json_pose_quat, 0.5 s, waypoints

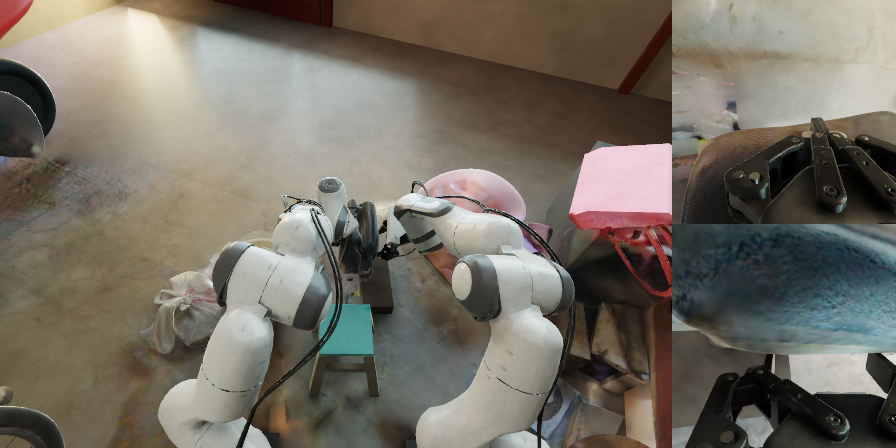R 659 -100 114, 18 62 -76, 98 -5 19, 88. L 664 39 125, 20 -9 -98, 98 -4 20, 0. Camera -114 45 1134, 65 0 -76, 4 -100 3
{"right": {"position": [0.659, -0.100, 0.114], "rotation": [0.163, -0.659, -0.669, -0.303], "gripper": 0.088}, "left": {"position": [0.664, 0.039, 0.125], "rotation": [0.101, 0.721, 0.684, 0.039], "gripper": 0.000}}

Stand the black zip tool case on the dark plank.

{"right": {"position": [0.559, -0.104, 0.144], "rotation": [0.174, -0.625, -0.696, -0.307]}, "left": {"position": [0.574, -0.070, 0.145], "rotation": [0.128, 0.713, 0.689, 0.030]}}
